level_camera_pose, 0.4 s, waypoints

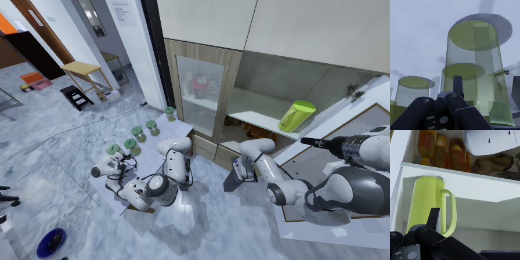R 521 443 280, 18 76 62, -96 0 28, 89. L -625 954 480, -3 72 69, -100 0 -5, 52. Camera 1104, -1 78 63, 100 1 0
R630611320518576562404500528089 L344738370497572569400500495052

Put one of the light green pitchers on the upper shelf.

L343749378498569572400500497052
